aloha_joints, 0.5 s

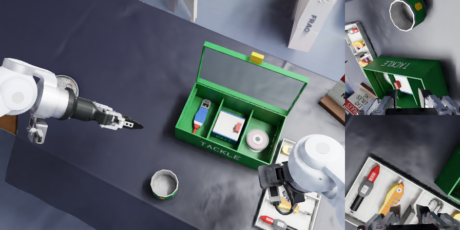R joints 44 44 -86 107 8 -26 -73, 443 -195 117, 9 -4 -99, 85 52 6, 24. L joints 15 -5 28 -111 63 -46 -8, 432 191 193, 30 -71 -64, 31 71 -64, 32. Camera 170 -13 1026, 35 15 -92, 38 -92 0
[0.258, -0.085, 0.482, -1.933, 1.107, -0.807, -0.147, 0.35, 0.766, 0.763, -1.501, 1.868, 0.141, -0.458, -1.267, 0.26]

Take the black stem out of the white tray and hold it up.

[0.258, -0.085, 0.482, -1.933, 1.107, -0.807, -0.147, 0.35, 0.767, 0.532, -1.667, 1.948, 0.396, -0.742, -1.043, 0.36]
